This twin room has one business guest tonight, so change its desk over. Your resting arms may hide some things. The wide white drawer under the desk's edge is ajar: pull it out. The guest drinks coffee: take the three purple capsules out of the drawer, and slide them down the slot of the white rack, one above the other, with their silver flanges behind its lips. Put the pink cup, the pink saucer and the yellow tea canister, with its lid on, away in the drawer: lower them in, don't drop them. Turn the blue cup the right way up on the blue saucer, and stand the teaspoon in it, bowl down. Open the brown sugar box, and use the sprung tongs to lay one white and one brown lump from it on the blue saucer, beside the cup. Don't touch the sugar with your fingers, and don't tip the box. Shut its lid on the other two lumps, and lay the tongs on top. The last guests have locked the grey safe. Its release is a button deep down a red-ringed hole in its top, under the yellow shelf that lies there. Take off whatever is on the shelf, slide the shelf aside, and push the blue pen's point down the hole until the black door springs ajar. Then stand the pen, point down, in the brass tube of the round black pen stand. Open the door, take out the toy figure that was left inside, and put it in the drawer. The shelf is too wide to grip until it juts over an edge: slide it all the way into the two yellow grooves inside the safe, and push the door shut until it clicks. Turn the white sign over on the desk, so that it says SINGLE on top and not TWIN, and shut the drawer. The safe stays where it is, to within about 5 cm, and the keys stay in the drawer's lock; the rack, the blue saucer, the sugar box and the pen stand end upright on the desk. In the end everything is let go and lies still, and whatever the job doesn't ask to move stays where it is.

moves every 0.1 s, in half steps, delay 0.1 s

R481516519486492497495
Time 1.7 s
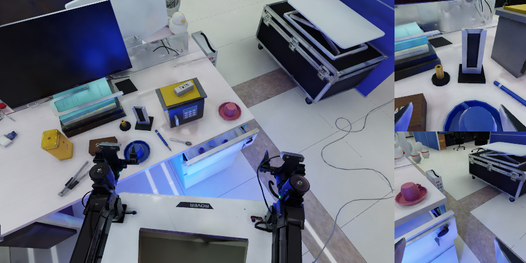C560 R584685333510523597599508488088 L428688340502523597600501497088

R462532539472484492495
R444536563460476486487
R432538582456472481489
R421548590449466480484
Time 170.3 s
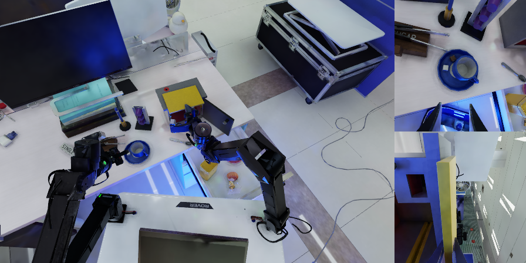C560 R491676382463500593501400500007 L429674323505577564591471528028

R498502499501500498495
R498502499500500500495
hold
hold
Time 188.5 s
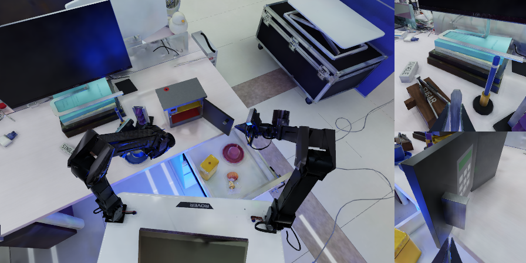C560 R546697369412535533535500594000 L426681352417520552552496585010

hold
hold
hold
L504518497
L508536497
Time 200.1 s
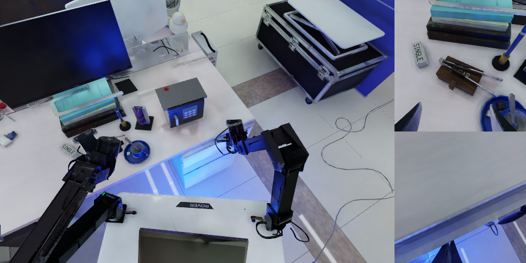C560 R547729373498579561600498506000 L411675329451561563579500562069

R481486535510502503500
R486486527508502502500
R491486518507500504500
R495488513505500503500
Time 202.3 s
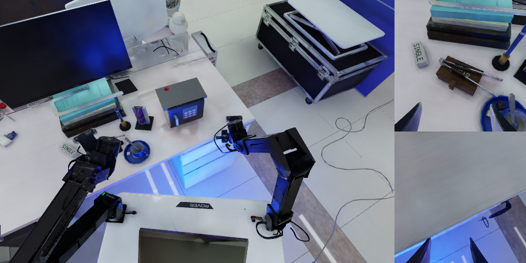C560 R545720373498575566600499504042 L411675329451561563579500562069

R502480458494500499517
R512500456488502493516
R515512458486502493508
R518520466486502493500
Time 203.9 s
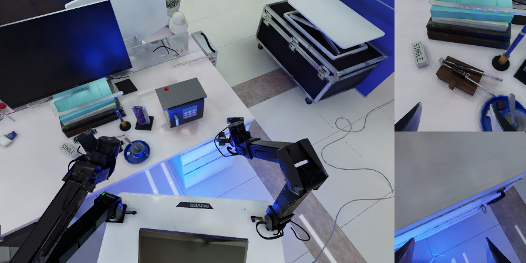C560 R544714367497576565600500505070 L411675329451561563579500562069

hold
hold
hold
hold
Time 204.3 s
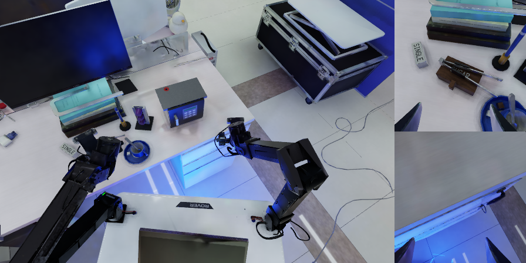C560 R544714367497576565600500505070 L411675329451561563579500562069

hold
hold
hold
hold
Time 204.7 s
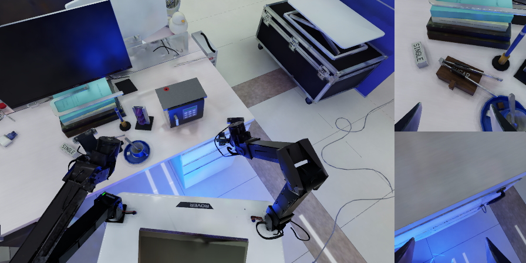C560 R545715367497576565600500505070 L411675329451561563579500562069

hold
hold
hold
hold
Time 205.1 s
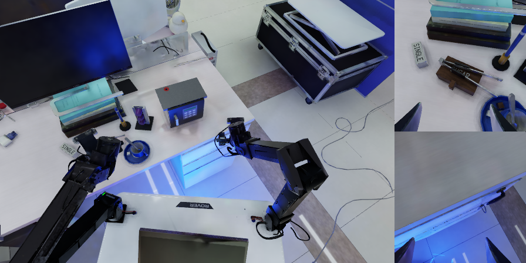C560 R545715367497576565600500505070 L411675329451561563579500562069

done
